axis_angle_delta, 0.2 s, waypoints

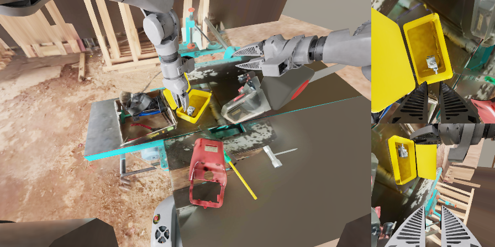R 607 -184 275, 68 56 -48, 23 45 86, 37. L 528 40 94, 0 -13 -99, -69 -72 10, 29. Base. Head 0 54. Camera 59 26 599, 59 0 -80, -2 -100 -2

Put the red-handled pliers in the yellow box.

right rotation: -0.58 -0.07 -0.81 0.1; gripper: 3.7
left position: -1.8 1.7 0.3; rotation: -0.09 -0.14 -0.99 8.0
base: 0.0 0.0 0.0
